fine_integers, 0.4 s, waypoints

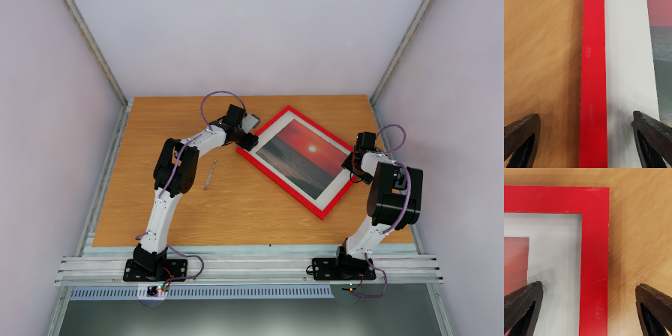R 361 -427 30, 35 -32 -88, -68 -73 0, 72. L 520 2 29, 46 -43 -78, -67 -74 1, 72. Camera -174 2 948, 51 -1 -86, -1 -100 1
36068,-42695,2989,26818,-10557,6760,7213,52040,197,2857,25684,-9862,8930,7162

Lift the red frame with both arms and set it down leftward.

34433,-42235,534,27116,-10415,5653,7249,51050,558,50,25937,-10064,8212,7267
